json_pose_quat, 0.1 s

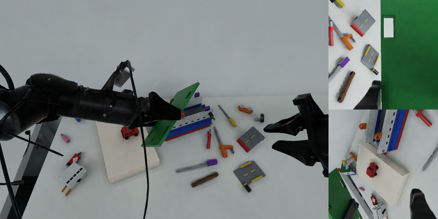R 263 -171 261, 53 47 -70, -56 -43 -71, 31. L 318 44 262, 17 -87 -46, -46 -48 74, 86. Camera 37 36 585, 68 1 -73, -1 -100 -3
{"right": {"position": [0.263, -0.171, 0.261], "rotation": [0.355, -0.833, 0.398, -0.149], "gripper": 0.031}, "left": {"position": [0.318, 0.044, 0.262], "rotation": [0.480, 0.840, -0.166, 0.193], "gripper": 0.086}}

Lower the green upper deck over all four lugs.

{"right": {"position": [0.271, -0.154, 0.278], "rotation": [0.401, -0.787, 0.460, -0.083]}, "left": {"position": [0.310, 0.017, 0.310], "rotation": [0.541, 0.815, -0.084, 0.190], "gripper": 0.045}}
